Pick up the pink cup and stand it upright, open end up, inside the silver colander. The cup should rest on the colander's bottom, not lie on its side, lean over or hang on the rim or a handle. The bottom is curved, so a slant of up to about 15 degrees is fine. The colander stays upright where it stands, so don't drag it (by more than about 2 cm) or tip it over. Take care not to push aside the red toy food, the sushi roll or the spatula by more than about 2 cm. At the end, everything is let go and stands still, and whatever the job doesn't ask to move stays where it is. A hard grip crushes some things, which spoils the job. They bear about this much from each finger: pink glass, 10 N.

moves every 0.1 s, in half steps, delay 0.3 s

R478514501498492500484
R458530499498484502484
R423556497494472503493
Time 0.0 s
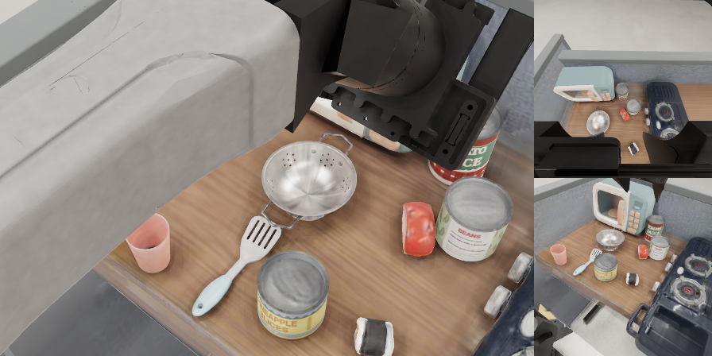C553 R524596336547570554577498436073

R395584496491462505508
R377602498487454508500
R373604499487452508500
R373602499489452507500
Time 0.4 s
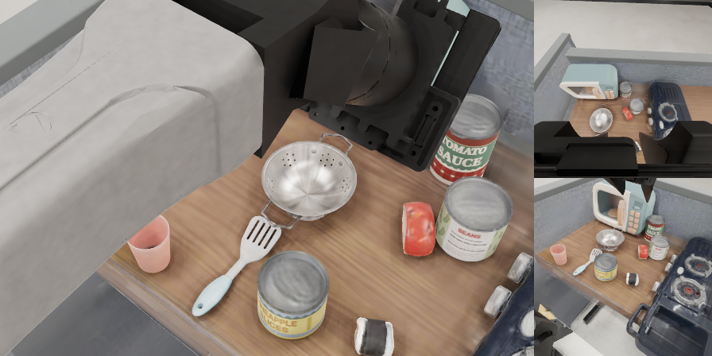C553 R518599335544569558581498441059

R373598499491452507500
R375598497491452507500
R375598497491454505500
R391588497491460505500
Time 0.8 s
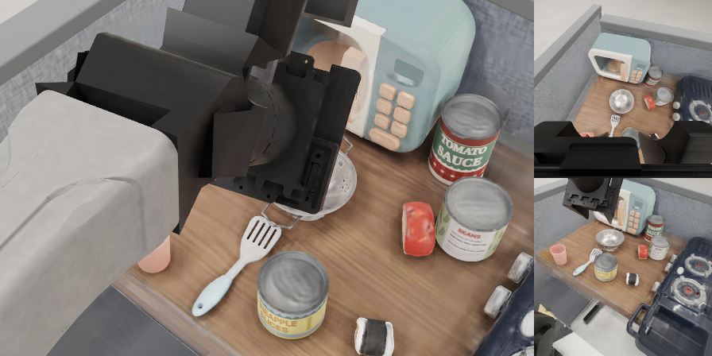C553 R498613335526574562593498464057

R407578497493466505500
R439556499496482504500
R456546499498492502500
R475534497
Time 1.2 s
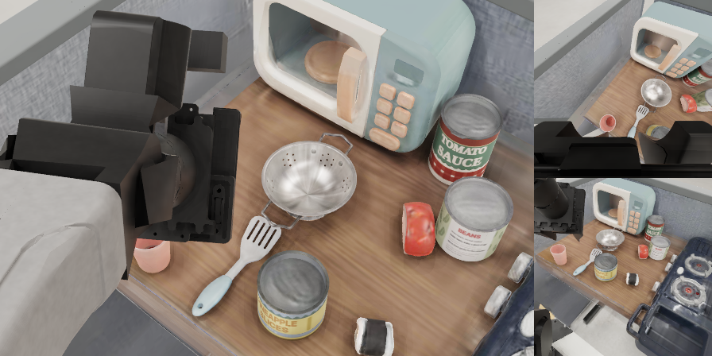C553 R478626335507577563599499490057

R489530493
R501526492494504501500
R501528488492504501500
R500530486490502501500
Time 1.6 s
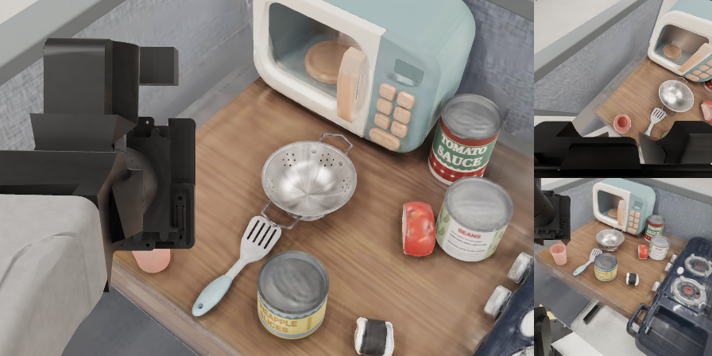C553 R471630336501576565600500498057

R500530486490502499500
R502528486490502499500
R501518490494502499500
R499508494
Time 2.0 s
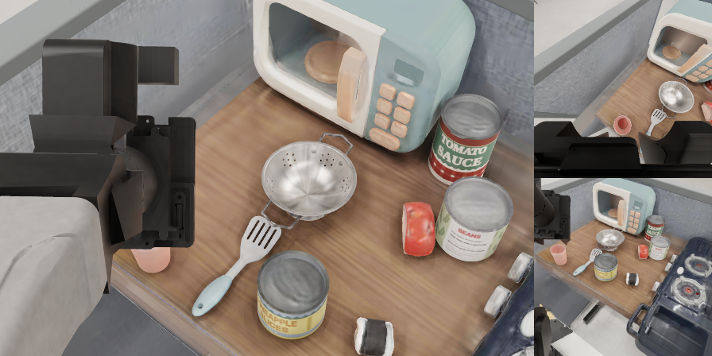C553 R471630336501576565600501497057

hold
hold
hold
R497514510
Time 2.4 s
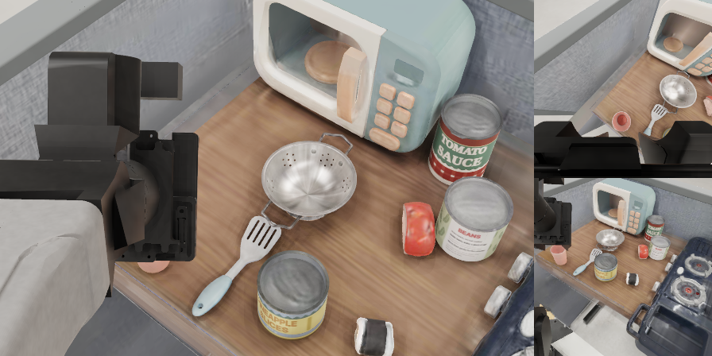C553 R472633335502578562600500496057

R497530523500498500500
R498542530
R498544534
R498528534506498501500
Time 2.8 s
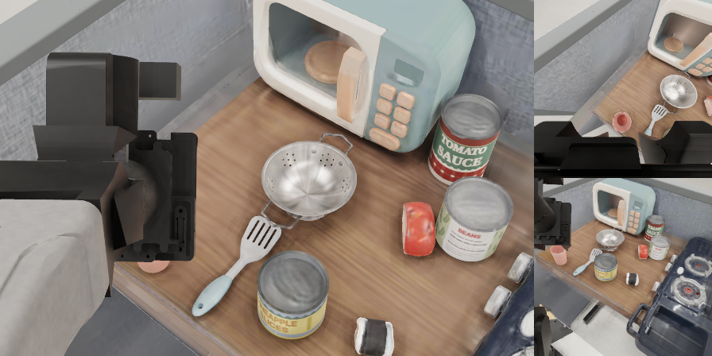C553 R471634335502578562600500496057

R498514536508498501500
R497500529510498501500
R498496520508498501500
R497494512506498501500
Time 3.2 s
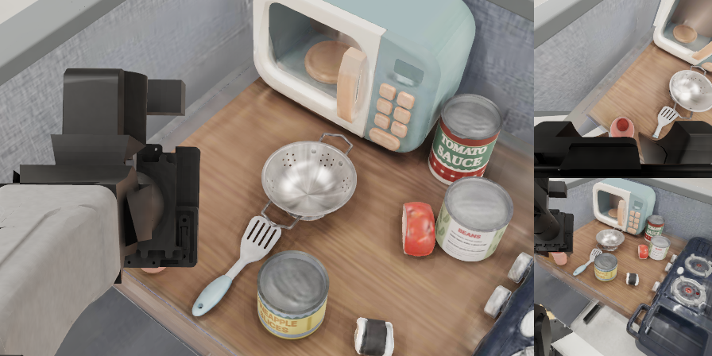C553 R471642338502581559600500496057

R497496508
R496498504
hold
hold
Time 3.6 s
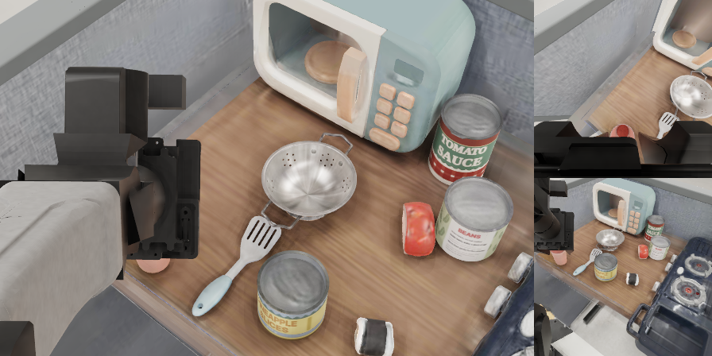C553 R471642340502579562600500496057

R498500502500498500482
R500500500500498500482
R500500500500498500492
hold
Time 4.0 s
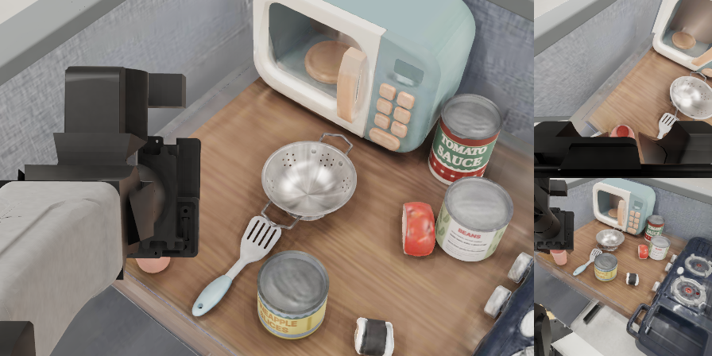C553 R471642341502578562600500496052

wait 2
R500482500
R500464500
R506432503500506500500
R513402509502512500500
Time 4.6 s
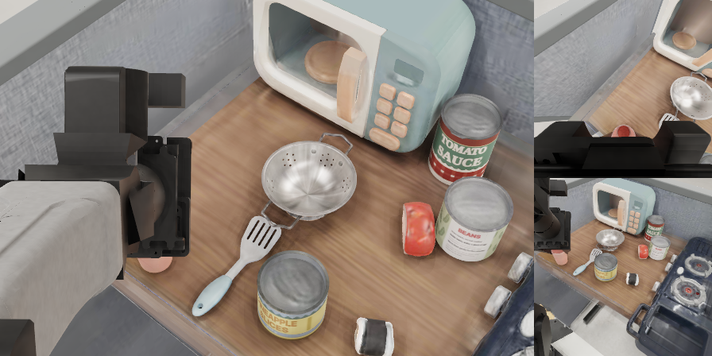C553 R471642341502578562600500497041

R549398526504524500500
R585414534502534500500
R619456536496542500500
R627488535490542501500
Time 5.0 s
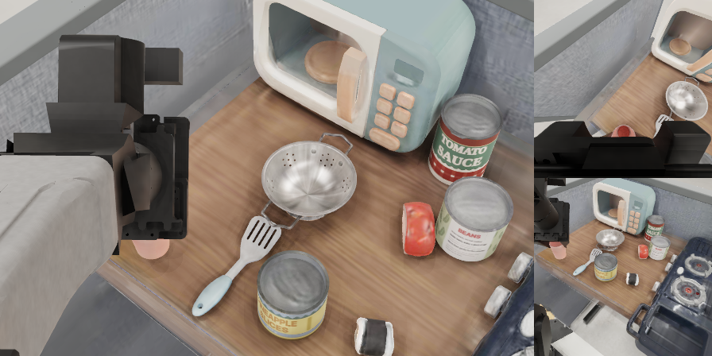C553 R471634342502578562600500496041

R623504538492538501500
R620500544496534500500
R604496546502528500500
R592494549506526497500
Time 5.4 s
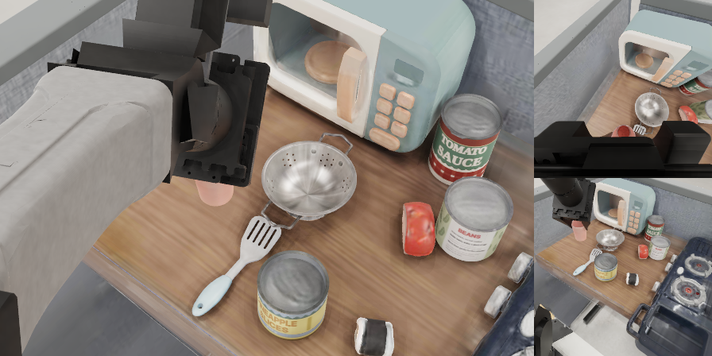C553 R489627350515578561597500475041

R567494540508516497500
R552494532505510495500
R535488524508506497500
R524482519508504497500
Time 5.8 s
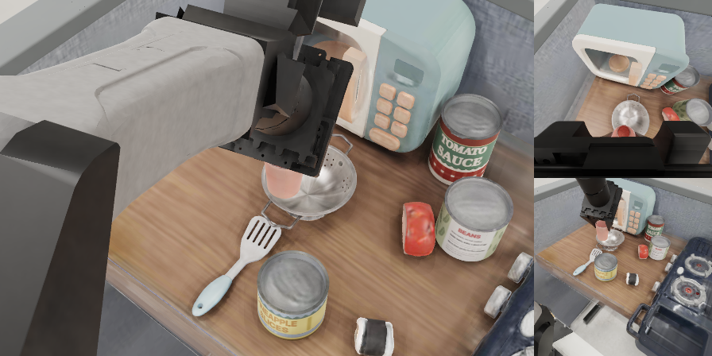C553 R504631355523581555592500461041

R518478516507502495500
R514480516506502497500
R514480514506502497500
R514480514506502497500
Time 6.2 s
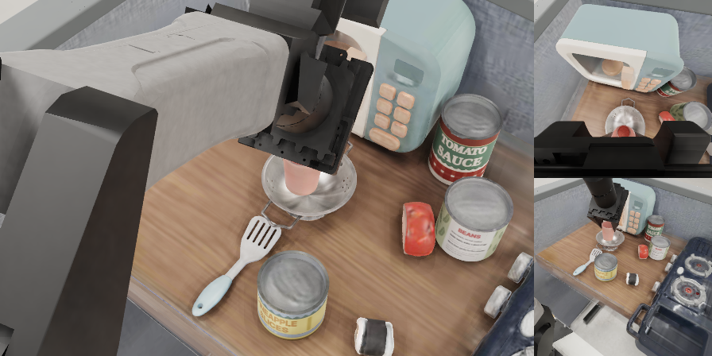C553 R507632356525580554591500458041

R511484511
R509492505
hold
hold
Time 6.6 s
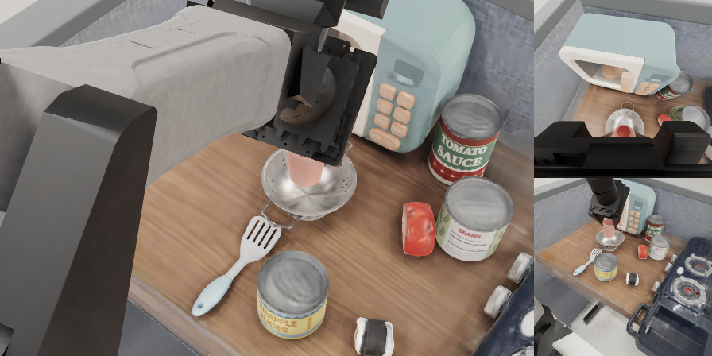C553 R508630358526579556591500458041

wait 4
R500512500
R500524500
R500540500
R498552496
R495558491
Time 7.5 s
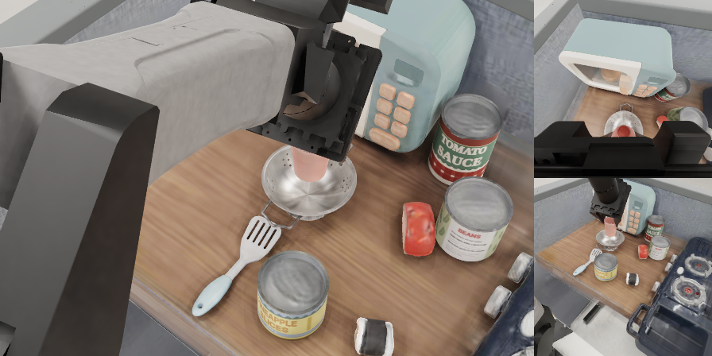C553 R509630359526578556591500458041

R495554489
R497540490
R497528492
R497520490
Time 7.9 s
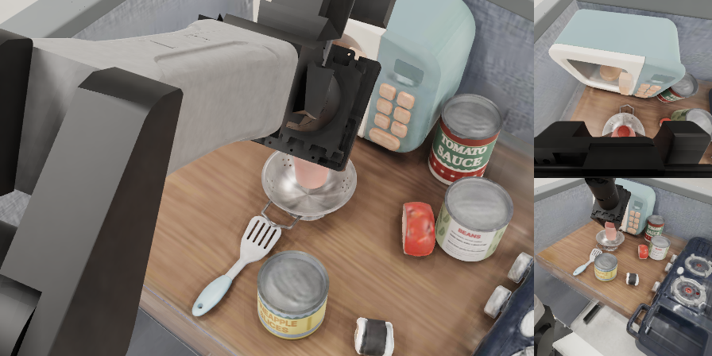C553 R510635360526578556591500458041

R495518491
R492520487
R492522485
R492522483
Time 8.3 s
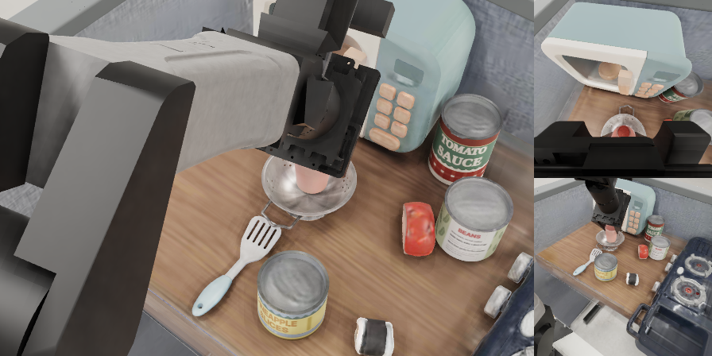C553 R510637360527577557591500458041

R492520485
R495510491
R498502498
hold
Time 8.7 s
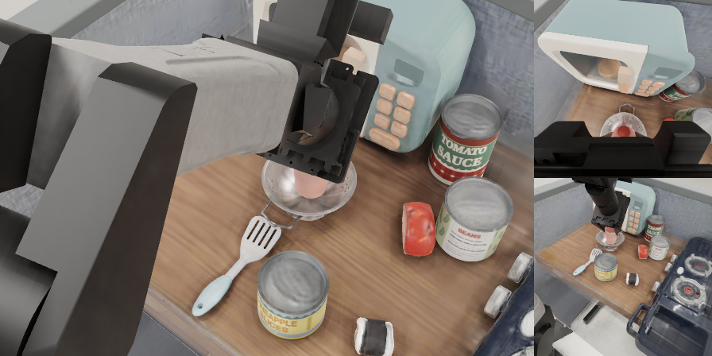C553 R510639359526578557591500458041

hold
R500500500500500500522
R500500500500500500522
R500500500500500500513
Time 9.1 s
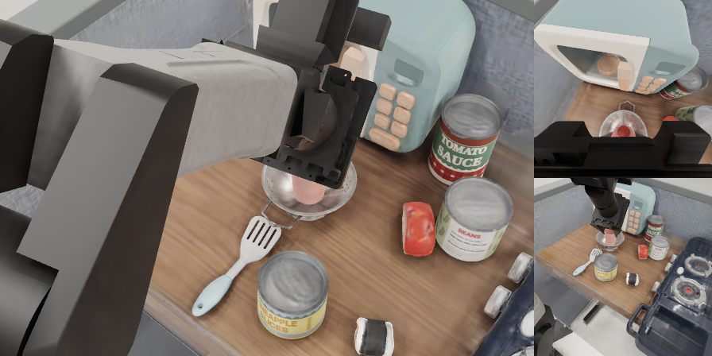C553 R509639358526579556591500458041

hold
R495480491
R492460481
R484434464
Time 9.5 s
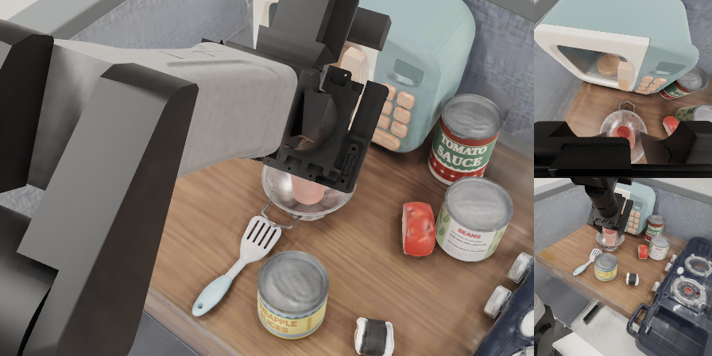C553 R509639358526579556591500458063

R478406450
R478406450
R478420452
R484452468
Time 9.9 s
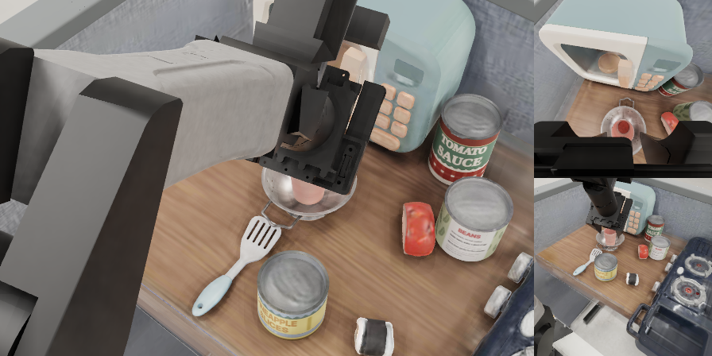C553 R508636356526579555591500458062

R490472481
R495478491
R500476498
R500472502
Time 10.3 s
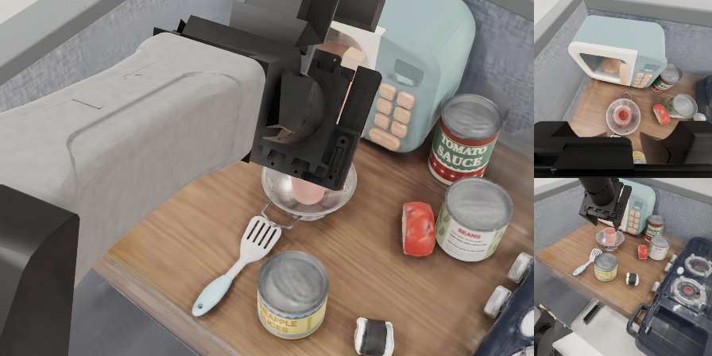C553 R505627350526579556591500458062

R500472504
R502472504
R502478504
R500488502
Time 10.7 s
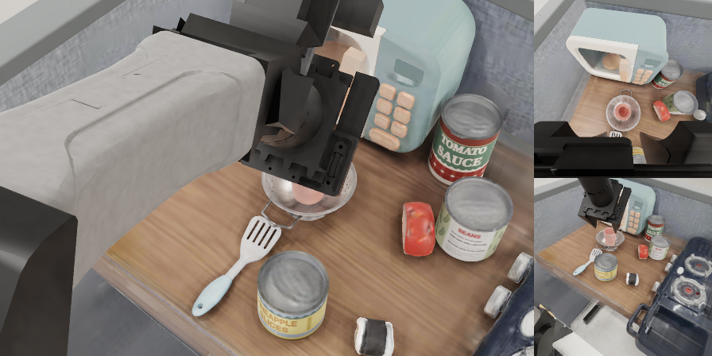C553 R505627348525580554591500458062

hold
R500504498
hold
hold
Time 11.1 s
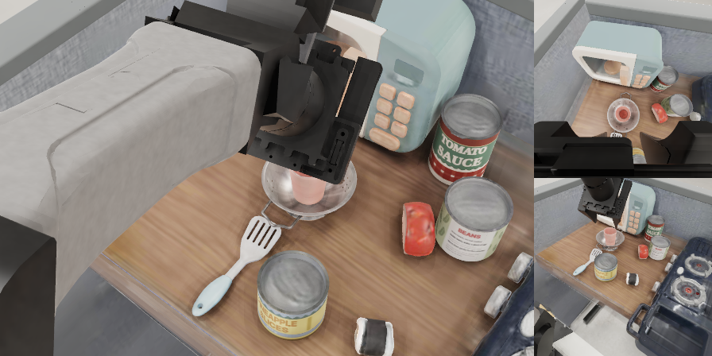C553 R505624349526578556591500458062

hold
hold
hold
hold
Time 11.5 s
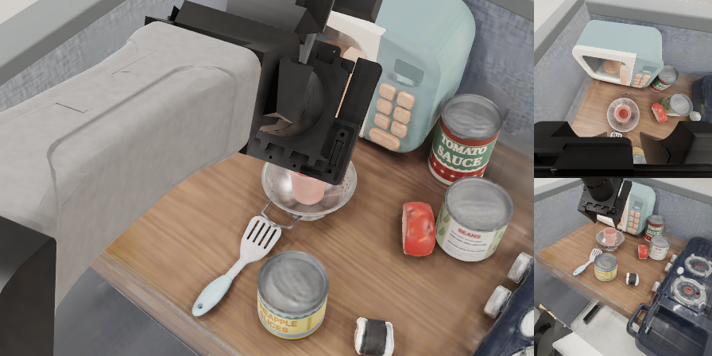C553 R505624349526578556591500458062

hold
hold
hold
hold
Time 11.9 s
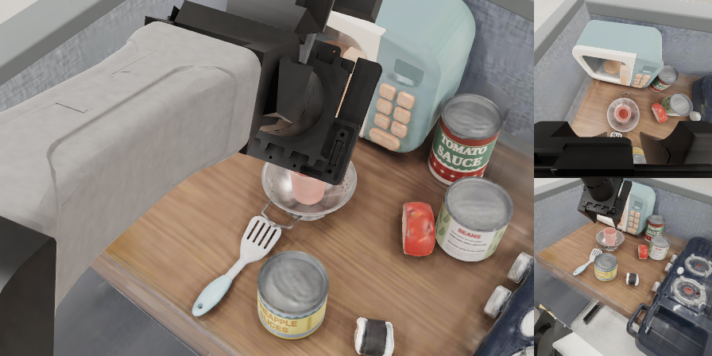C553 R505624349526578556591500458062

hold
hold
hold
hold
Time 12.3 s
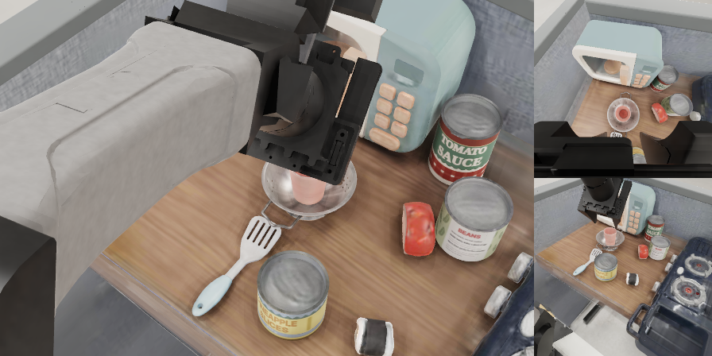C553 R505624349526578556591500458062

done
